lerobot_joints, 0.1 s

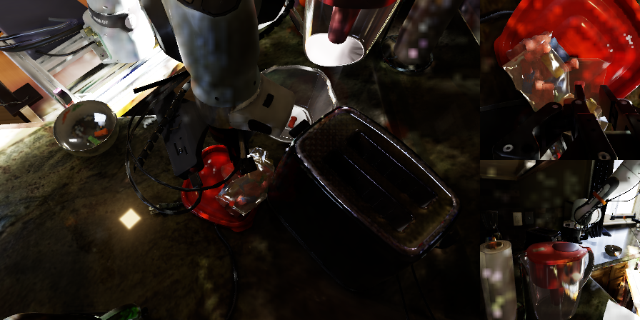R joints 14 8 -27 -136 11 148 -85, 511 -117 52, 7 0 -100, -89 45 -6, 23. Camera 687 -307 568, -30 34 -89, 75 66 0
{"j1.pos": 13.9, "j2.pos": 7.8, "j3.pos": -26.9, "j4.pos": -135.9, "j5.pos": 10.9, "j6.pos": 147.9, "j7.pos": -85.0, "grip.pos": 26}

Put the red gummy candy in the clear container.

{"j1.pos": 13.3, "j2.pos": 11.0, "j3.pos": -25.9, "j4.pos": -135.0, "j5.pos": 13.5, "j6.pos": 150.6, "j7.pos": -87.3, "grip.pos": 25}
